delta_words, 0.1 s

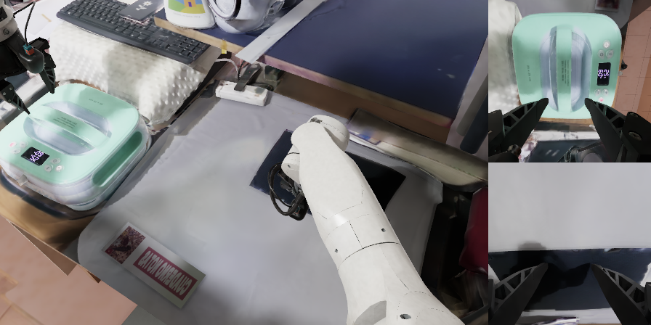R 151 686 417, 14 97 22, -85 1 53, 74. L -427 526 564, 0 100 0, -47 0 -88, 63. Camera 712, 0 80 60, 100 0 0

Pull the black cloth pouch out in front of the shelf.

R left 1 down 5 near 1 tipaway 0 close 1 L right 0 tipaway 0 close 1
